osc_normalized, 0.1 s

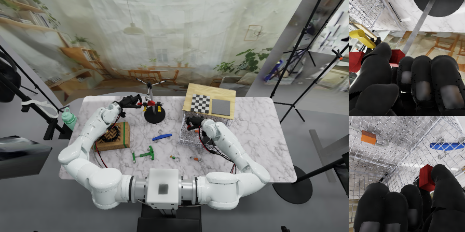R 465 -124 159, -18 77 -62, -97 -3 24, 15, tips 6 -130 191, 20 -144 183, 11 -119 113, 15 -111 103, 21 -115 97. L 580 197 256, -5 -85 -53, 100 -6 0, 15, tips -21 144 197, -16 155 197, -11 118 119, -7 115 105, 2 117 92. Camera -141 -50 1289, 52 2 -85, 2 -100 -1

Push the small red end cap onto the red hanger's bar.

[0.042, 0.048, 0.088, 0.097, -0.033, -0.032, 1.00, 0.000, 0.000, 0.000, 0.000, 0.000, 0.000, 0.000, 0.000, 0.000, 0.000, 0.000, 0.000, 0.000, 0.000, 0.000, 0.001, 0.002, 0.002, 0.000, 0.000, 0.000, 0.93, 0.000, 0.000, 0.000, 0.000, 0.000, 0.000, 0.000, 0.000, 0.000, 0.000, 0.000, 0.000, 0.000, 0.000, 0.000]
